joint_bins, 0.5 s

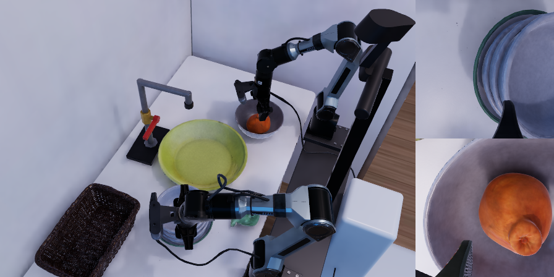R joints 15 81 -45 0 58 -18, 218 -244 111, -1 -1 -100, 55 -84 0, 99. L joints 20 65 -52 -19 67 -7, 236 324 207, 33 -20 -92, 48 -80 35, 50. Camera -46 754 1186, 27 -57 -78, -90 -43 0

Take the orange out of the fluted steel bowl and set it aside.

127 161 154 128 70 126 254 128 128 128 128 128 128 127
